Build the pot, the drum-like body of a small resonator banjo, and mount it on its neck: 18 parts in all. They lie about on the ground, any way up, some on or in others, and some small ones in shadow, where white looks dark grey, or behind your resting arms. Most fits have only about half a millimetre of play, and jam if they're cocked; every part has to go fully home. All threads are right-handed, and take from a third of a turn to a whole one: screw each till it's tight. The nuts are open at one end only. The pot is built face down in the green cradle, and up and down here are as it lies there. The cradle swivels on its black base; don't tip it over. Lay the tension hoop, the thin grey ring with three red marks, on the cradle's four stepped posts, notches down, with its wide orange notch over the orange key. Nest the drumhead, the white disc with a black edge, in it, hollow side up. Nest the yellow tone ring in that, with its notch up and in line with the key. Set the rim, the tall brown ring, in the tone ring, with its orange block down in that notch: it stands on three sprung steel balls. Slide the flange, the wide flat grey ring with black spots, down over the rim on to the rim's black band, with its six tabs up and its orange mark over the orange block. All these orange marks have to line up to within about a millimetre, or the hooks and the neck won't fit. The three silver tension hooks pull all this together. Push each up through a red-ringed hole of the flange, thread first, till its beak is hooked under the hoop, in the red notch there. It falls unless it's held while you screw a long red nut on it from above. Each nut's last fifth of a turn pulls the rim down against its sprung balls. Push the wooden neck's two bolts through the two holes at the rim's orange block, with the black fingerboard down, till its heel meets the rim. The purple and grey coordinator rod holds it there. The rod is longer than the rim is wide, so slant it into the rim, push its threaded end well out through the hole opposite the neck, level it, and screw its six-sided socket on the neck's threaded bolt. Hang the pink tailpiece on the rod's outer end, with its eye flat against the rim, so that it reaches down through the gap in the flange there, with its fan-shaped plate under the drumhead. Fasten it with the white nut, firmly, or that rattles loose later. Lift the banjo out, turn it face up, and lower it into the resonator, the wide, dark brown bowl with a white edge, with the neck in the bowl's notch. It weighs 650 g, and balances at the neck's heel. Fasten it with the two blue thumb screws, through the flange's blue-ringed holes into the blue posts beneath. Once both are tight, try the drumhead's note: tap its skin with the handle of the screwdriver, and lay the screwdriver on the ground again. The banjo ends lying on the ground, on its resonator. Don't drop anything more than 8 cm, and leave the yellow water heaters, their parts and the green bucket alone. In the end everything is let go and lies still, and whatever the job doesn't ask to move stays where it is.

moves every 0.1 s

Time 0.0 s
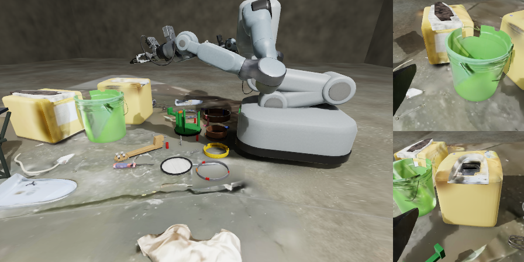C524 R492524663404528494494503600102e646531642 L427522508415529544546501589101e573530446

L508508496498502499500
L517515493496504498500
L523522489494505497500e523468475
L526524488494506496500e523462472
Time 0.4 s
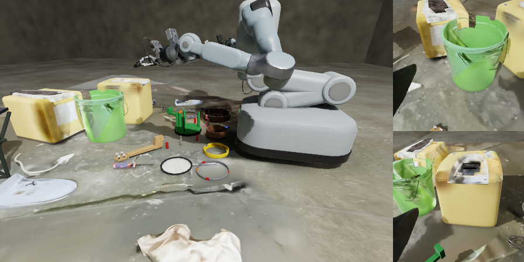C524 R492524663404528494494503600102e646531642 L434528506418533547551504586101e579524441

L526525488494506496500
L525525488494506496500
L525525487494506496500e519474488
L526526485494506496500e519473488
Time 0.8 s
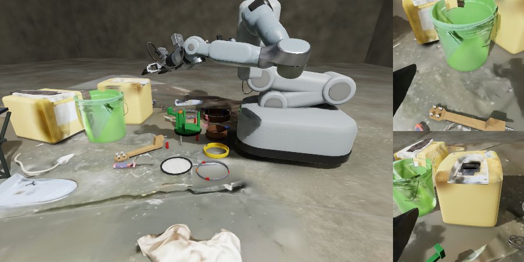C524 R492524663404528494494503600102e646531642 L444537502425541552559508580101e587514435

L518518490496503497500
L517518490495503497500
L522520490494506497500
L527525487494506496500
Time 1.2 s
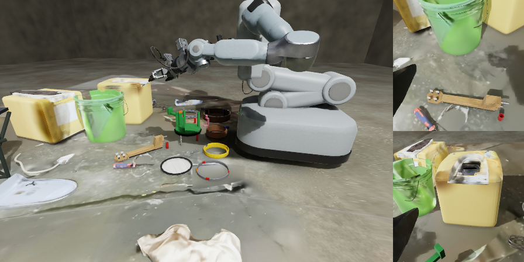C524 R492524663404528494494503600102e646531642 L453545499431548554565511575101e592508433

L516517489496503497500
L517517490496503497500
L522520489495506497500
L527525486494506496500
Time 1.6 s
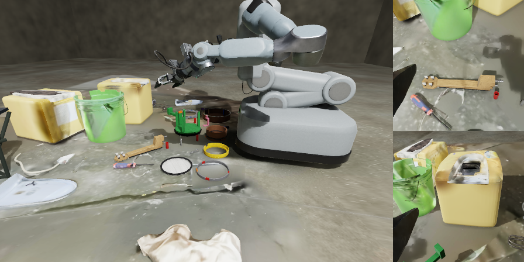C524 R492524663404528494494503600102e646531642 L461553495437554555571513569101e597504433

L516517489496503497500
L517517491497503497500
L522520489495506497500
L527526486494506496500
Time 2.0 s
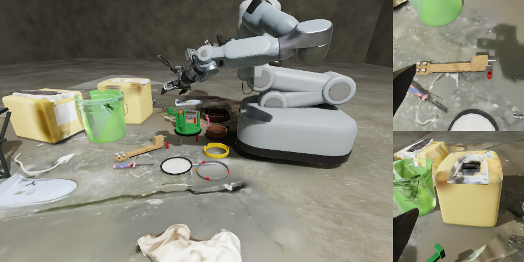C524 R492524663404528494494503600102e646531642 L470560491443560556576514563101e600500433

L517516490496503498500
L518517491496503497500
L522520489495506497500
L527525486494506496500
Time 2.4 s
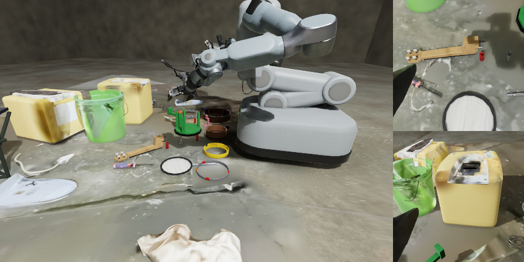C524 R492524663404528494494503600102e646531642 L477567489448565556580515557101e602497432

L517517490496503497500
L518516491496504497500
L523520489495506497500
L527525486494506496500
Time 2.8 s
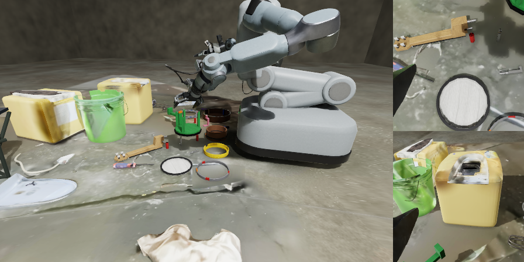C524 R492524663404528494494503600102e646531642 L486575484456572554585516550101e604493432

L517517491496503497500
L518517492496504497500
L523521490495506497500
L529526487494506496500
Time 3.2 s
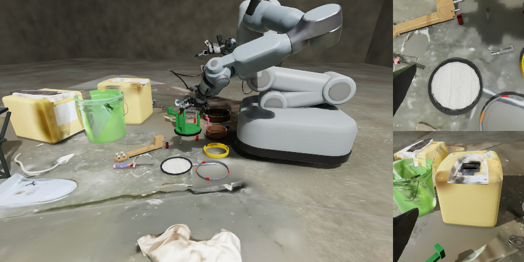C524 R492524663404528494494503600102e646531642 L493582481461576552589516543101e605490432

L519517491496504497500
L519516492497504497500
L523521490495505496500
L529526487494506495500
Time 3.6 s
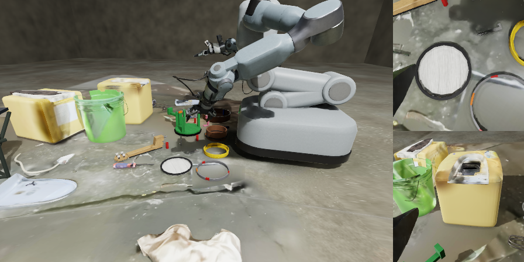C524 R492524663404528494494503600102e646531642 L503590476469581549593514535101e606487431

L519516493496504497500
L519516492496504497500
L523521490495506497500
L528525488495506496500
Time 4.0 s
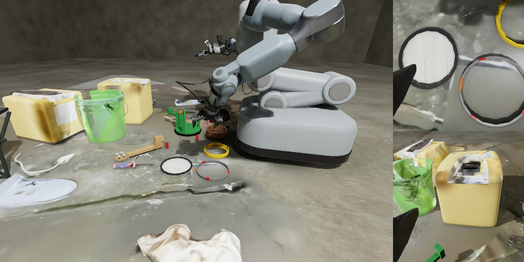C524 R492524663404528494494503600102e646531642 L511598473476586546595513527101e605485430

L519517491497503497500
L519516491496504497500
L523520489494506497500
L529525488494506496500
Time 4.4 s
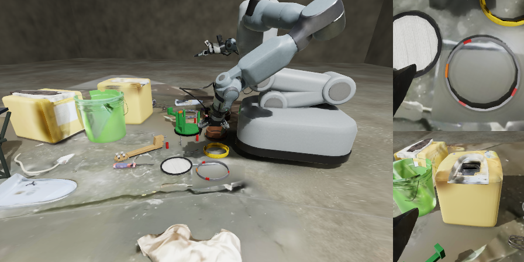C524 R492524663404528494494503600102e646531642 L519605469482589541597511520101e604483430

L519516493497504497500
L519516492497504497500
L523520489495506496500
L530525488494506495500
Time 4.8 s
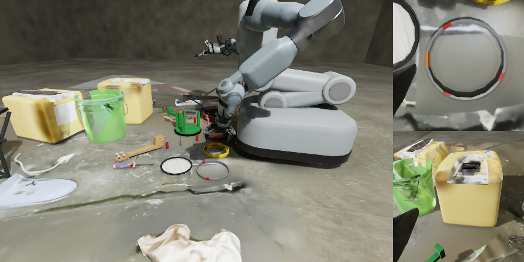C524 R492524663404528494494503600102e646531642 L528613465489592536599507512101e602482429

L519516492496504497500
L518515493497504497500
L518516491496504498500
L520517491496504497500
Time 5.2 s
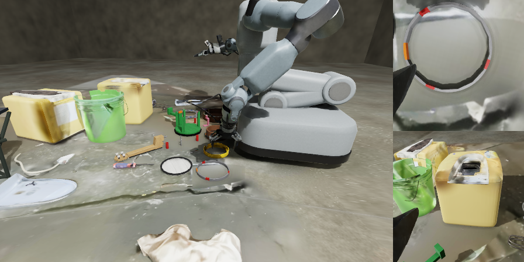C524 R492524663404528494494503600102e646531642 L535619462494595532600504506101e600482428

L516514494497503497500
L510510495497503498500
L509507496498502499500
L508506496498502499500
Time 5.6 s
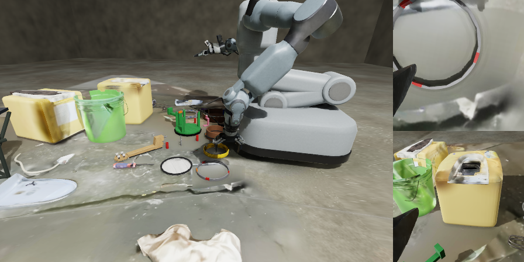C524 R492524663404528494494503600102e646531642 L539623461497596529600502502101e599482427

L507506496
L506506497
L506506497499501499500
L506505497498502499500
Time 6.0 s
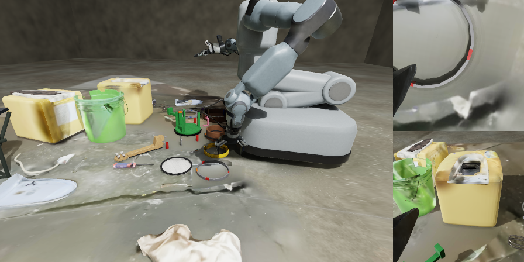C524 R492524663404528494494503600102e646531642 L542625459499596527600501501101e598482427

L505505497
L503503499
L502501499
hold
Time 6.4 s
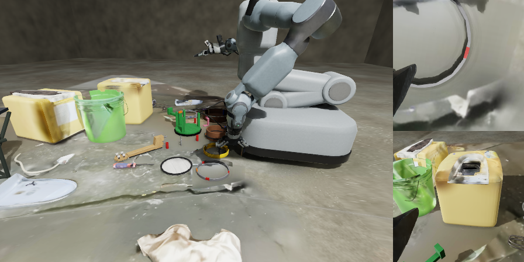C524 R492524663404528494494503600102e646531642 L543626459500596526600501500101e598483427

hold
L501510502500501500477
L501520505500501500477
L502524508500500499460
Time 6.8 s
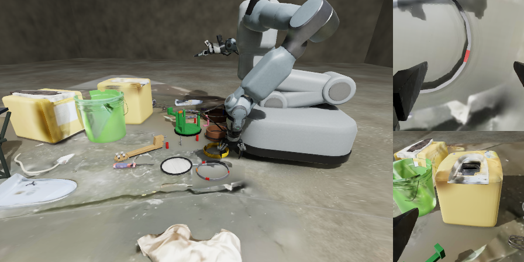C524 R492524663404528494494503600102e646531642 L543631461500596526600501499078e596486427

L502522507500500499466
L501518505500500500477
L500513503499500500491
L501510503500500499475
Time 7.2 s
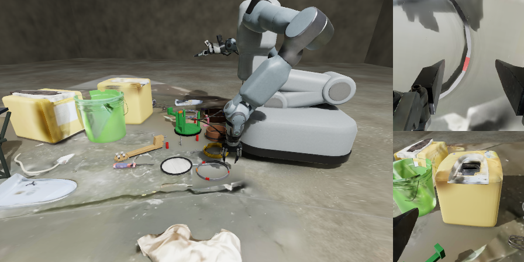C524 R492524663404528494494503600102e646531642 L543637463500597526600500499047e594491428

L501509503500500500477
L501509502500500500484
L502508503
L500507502
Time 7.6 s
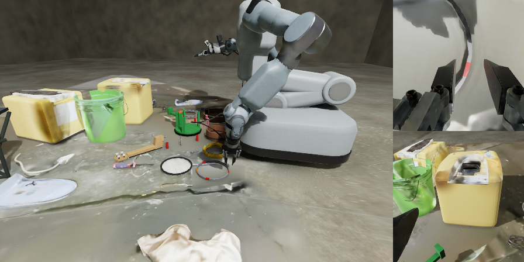C524 R492524663404528494494503600102e646531642 L543640464500597526600500499028e594494428

L501508502
L501506502
L501503501
hold
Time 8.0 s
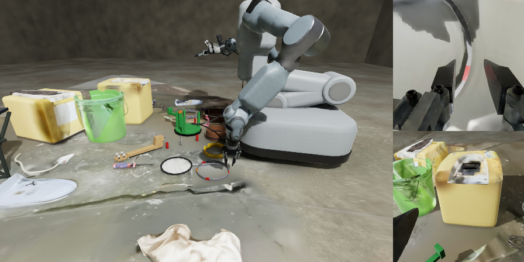C524 R492524663404528494494503600102e646531642 L544642464500597526600500499028e594497429

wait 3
L500511504
L500521507
L501522507
L500518505
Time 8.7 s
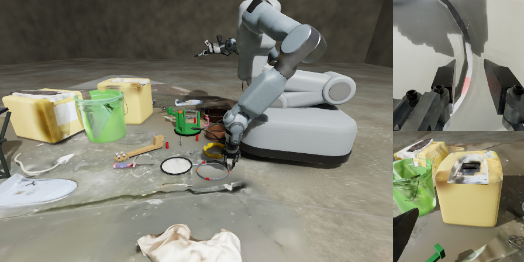C524 R492524663404528494494503600102e646531642 L544649466500597526600500499028e594502431

L500510502500500500472
L500503501500500500472
L500500499500500500482
L500500500500500500495
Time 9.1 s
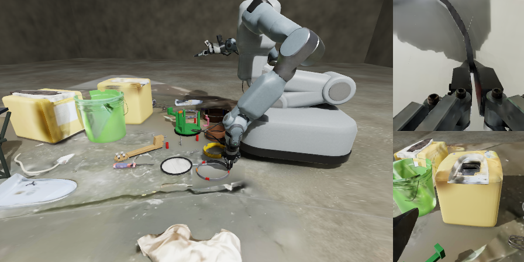C524 R492524663404528494494503600102e646531642 L544651467500597526600500499005e594504432

L500500500500500500495
L499500500500500500495
L499494500
L500488499
L500482500
L500479501
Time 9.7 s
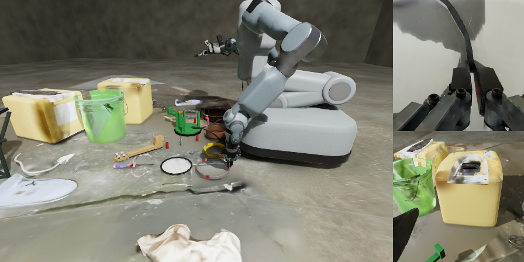C524 R492524663404528494494503600102e646531642 L544647466500597526600500499005e594500431

L499475501
L499473501
L500483501
L501494502
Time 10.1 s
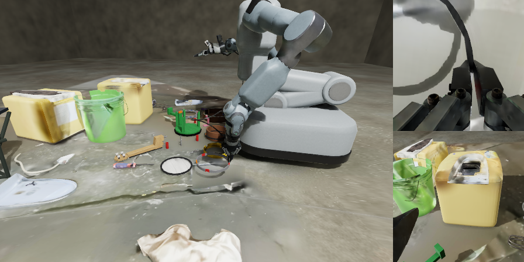C524 R492524663404528494494503600102e646531642 L544638466500597526600500499005e594493428

hold
hold
hold
R501512492 L499493515500503500495
R503524483 L499487529500505500495
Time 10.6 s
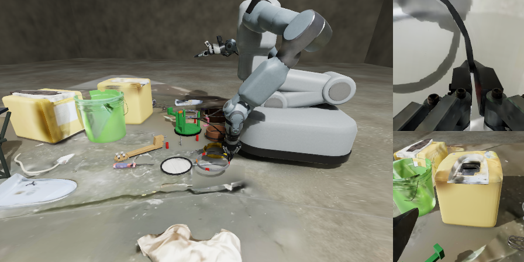C524 R492527662404528494494502600102e647530641 L544637469501597525600500497005e593492428

R505539472500497499500e520484492 L499480546501509500495
R506546467500494498500e519481498 L501477553500511500495
R508554465501486494500 L499475559501512500495
R508553464502479493500 L498475561502511500495
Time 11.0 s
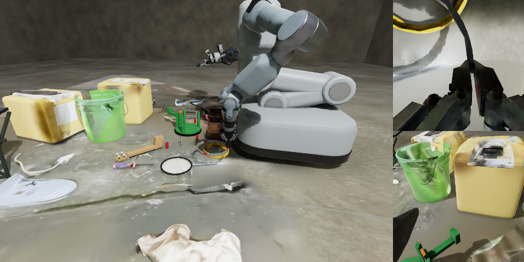C524 R494541650406530484484501599102e653525641 L544630486505597524599499485005e589492427

R507552468504475492500 L497475559501511501495
R507553468505473491500 L498475559501511501495
R506551470505472492500 L497475560502512501495
R507551470505472492500 L494476560502512501495
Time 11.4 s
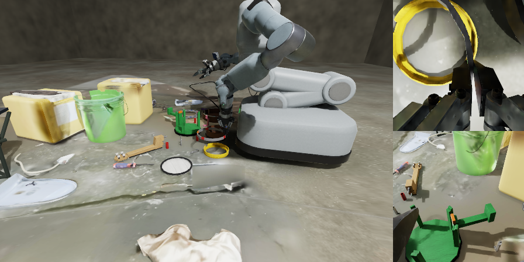C524 R497563634425543449444499583102e643520661 L543620510509597522595499468005e581503429

R506551470504476492500 L486479559502511501495
R505550469503479494500 L477482558502511501495
R505543471502488496500 L468487555501511501495
R504537477501496498500 L463490553501511501495
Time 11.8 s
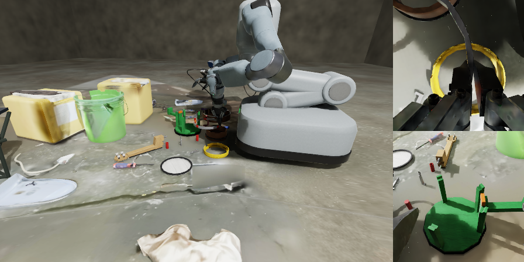C524 R500582623442550436426500567102e631521671 L535614531513597522588499453005e570522439

R503520485 L461493550501511502495
R501508495 L462493548501511502495
R498500501 L463493548500510501495e441524540
L462493548500510501495e436515540
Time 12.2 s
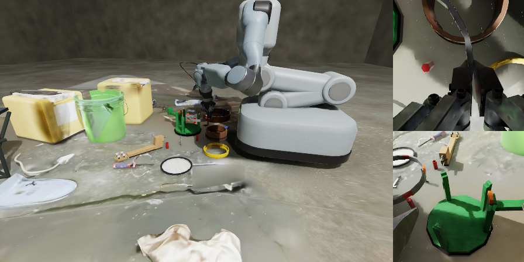C524 R500585620442550435426500567102e631523669 L521611550515597520580500440005e551536455

L461493546499511501495
L463493546500511501495
L462494547500511501495e439494543
L463494545499510501495e437485543
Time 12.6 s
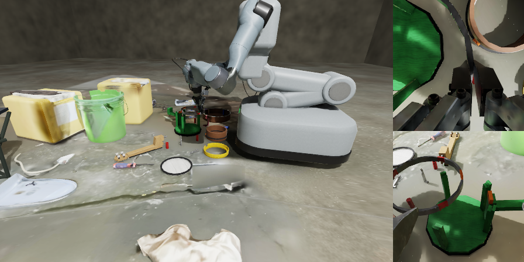C524 R500585620442550435426500567102e631523669 L507608570518597518570501429005e529538472

L463499541498510502495
L466505538499509501495
L481516521499505499495e475490525
L492524505e483488507
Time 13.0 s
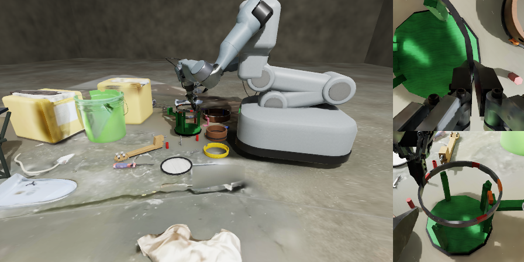C524 R500585620442550435426500567102e631523669 L497610583519597517562501422005e515535486

L497519494
L499507496
hold
hold
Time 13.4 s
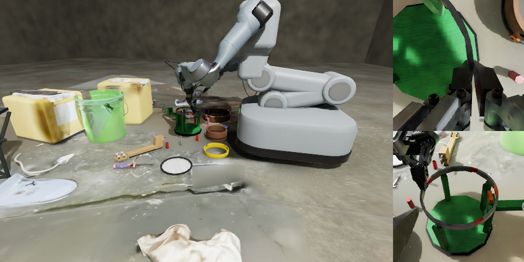C524 R500585620442550435426500567102e631523669 L497614581519597515562500422005e513533486

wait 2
L500502498
L501503496
L501504494501499499495e492489490
L502504494e489485489
L498505493
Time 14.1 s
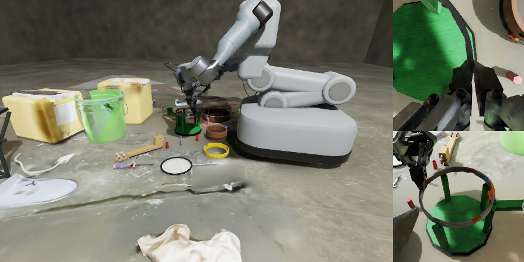C524 R500585620442550435426500567102e631523669 L497615580520597517563500422005e511530483

L500505498
L501505500
L501506500e491490499
L502504500e490490499
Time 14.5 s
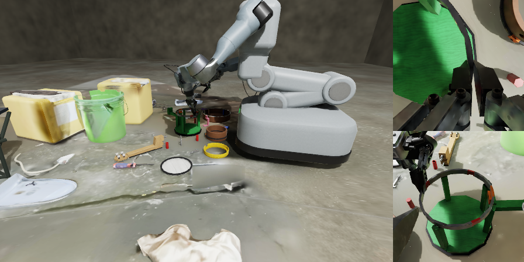C524 R500585620442550435426500567102e631523669 L498617580520596517563501422005e509528483

L499502497
hold
hold
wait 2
L500500500500500500514
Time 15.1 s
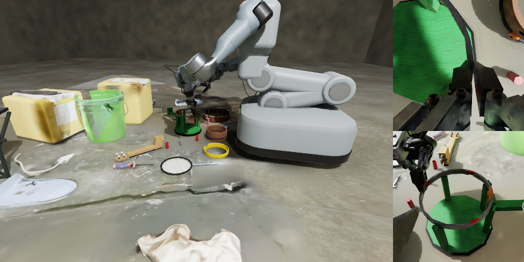C524 R500585620442550435426500567102e631523669 L497617579520597516563500422005e508527482

L500500500500500500514
L500500500500500500511
hold
hold
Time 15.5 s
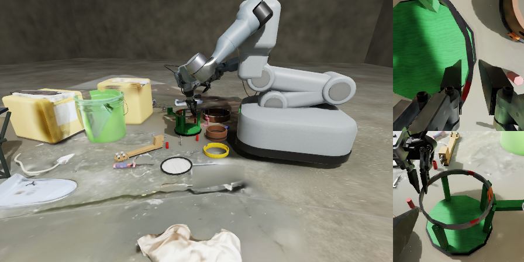C524 R500585620442550435426500567102e631523669 L497617579520597516563500422017e508527482

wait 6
L497487498
L495475496
L490472489
L490477481e489475479
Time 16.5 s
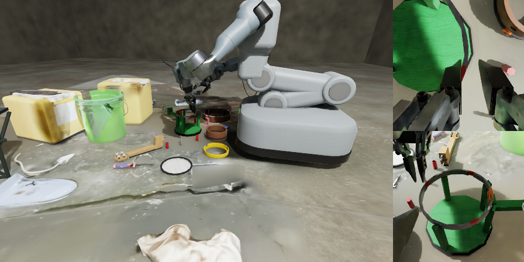C524 R500585620442550435426500567102e631523669 L496610577520597516563500422017e507524480

L490494465500500500521e495474469
L488508454500501501521
L491517448498504503515
L493518448498507505500
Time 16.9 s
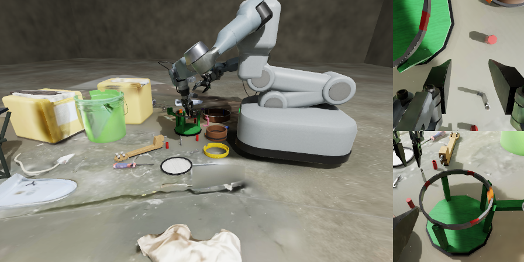C524 R500585620442550435426500567102e631523669 L490612557517597515560502420037e508515465

L494518451497513508509
L493519448495516511508e508482473
L495518451495519513511e509482475
L494518449495520514507
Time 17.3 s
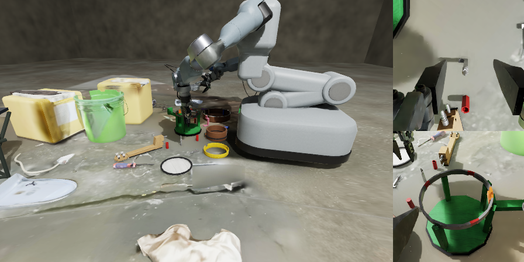C524 R500585620442550435426500567102e631523669 L486619537502600506539505408048e513509454

L496518450495519513510
L497519449495519512507
L497519449495519512507
L497519448495519512500
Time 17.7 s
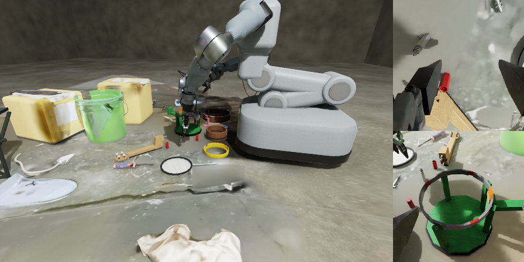C524 R500585620442550435426500567102e631523669 L482625519485599502515504401056e519503445

L498520449496515509500
L498520449496510507500
L496517453497504503500
L497515460e514495489
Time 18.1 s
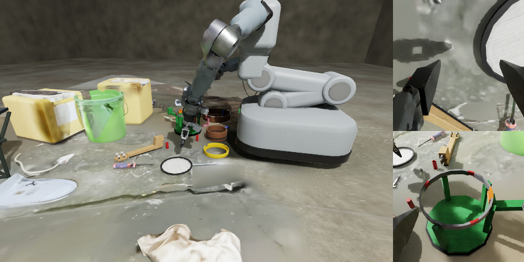C524 R500585620442550435426500567102e631523669 L480633498475597501499500400058e526498438

L496508477e510499494
L498503490
hold
hold
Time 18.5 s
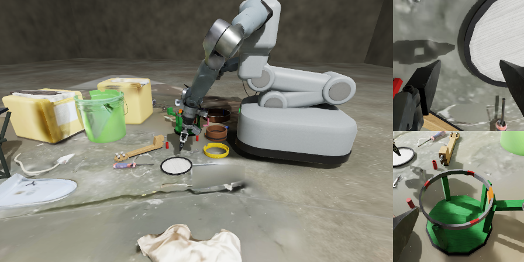C524 R500585620442550435426500567102e631523669 L480634494475597500499500400058e528498437

hold
hold
L495509501500496501483
L490518501500492501483
L488525500500490500476
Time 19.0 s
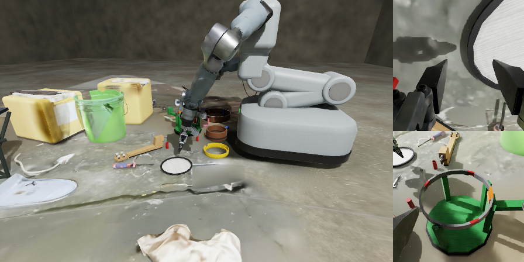C524 R500585620442550435426500567102e631523669 L477639495475597499506500400042e526502440

L486526497499489500485
L489523496499493500491
L492519497500497500500
L495516496
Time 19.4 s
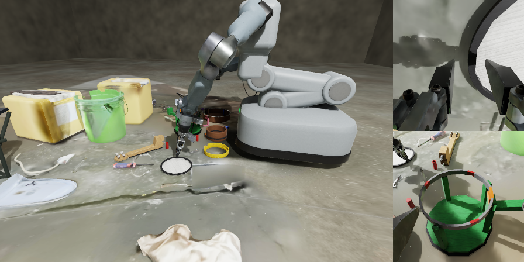C524 R500585620442550435426500567102e631523669 L473647494475597497514500401031e524508444

L496514497
L498508498499499500469
L500504498499499500469
L500501499500500500479
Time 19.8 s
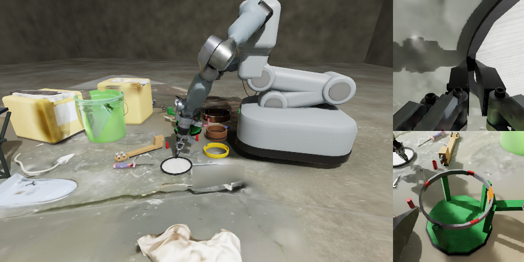C524 R500585620442550435426500567102e631523669 L472650494475597496515500401008e523510446

L501501500500500500492
L501501500500500500492
L501501500500500500492
L501495500
L501489500
L500482500
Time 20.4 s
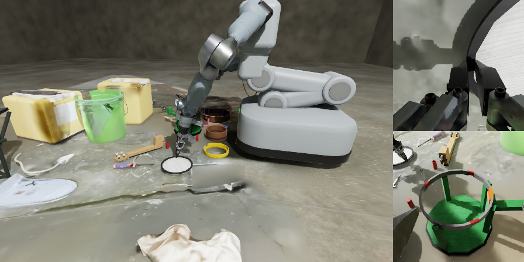C524 R500585620442550435426500567102e631523669 L473648493475597496515499401008e524508444

L498478501
L498475502
L499473502
L499483503
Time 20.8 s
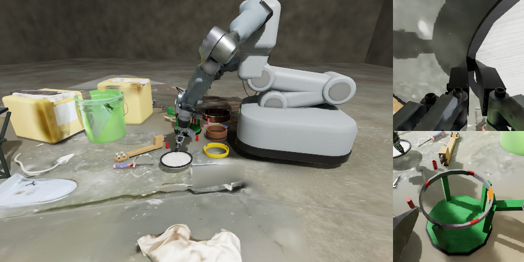C524 R500585620442550435426500567102e631523669 L473639493475597496515499401008e525503441

L499493503
hold
hold
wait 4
L503488509500509500492
